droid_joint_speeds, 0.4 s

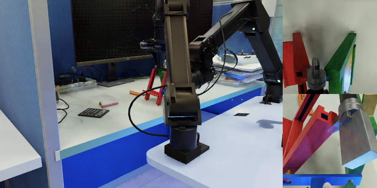R joints 79 134 101 -71 65 90, 224 62 72, 86 -28 -43, -19 -95 24, 11. L joints -41 122 122 -85 -4 -30, 325 34 145, 8 -1 -100, -19 -98 -1, 11. Camera -294 702 267, 71 -65 -26, -68 -74 0

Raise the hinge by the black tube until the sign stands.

[-0.02, -0.02, -0.01, 0.05, 0.01, -0.06, 1.00, 0.00, 0.00, 0.00, 0.00, 0.00, 0.00, 1.00]
